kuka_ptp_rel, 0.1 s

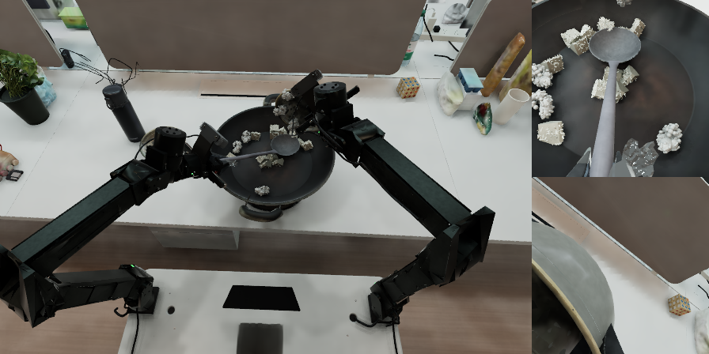R joints 31 85 79 -18 28 -27, 432 -143 306, 93 1 -38, 24 -78 57, 5. L joints -27 65 53 -22 17 10, 299 98 215, 56 -62 -55, -73 -68 3, 15. Camera -178 -34 855, 56 4 -83, 4 -100 -2

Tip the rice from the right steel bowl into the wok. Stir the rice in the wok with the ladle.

R: GRIP(0.0)
L: PTP_REL {A1 1.70, A2 -0.63, A3 0.89, A4 -2.31, A5 0.28, A6 0.41}
L: GRIP(0.0)
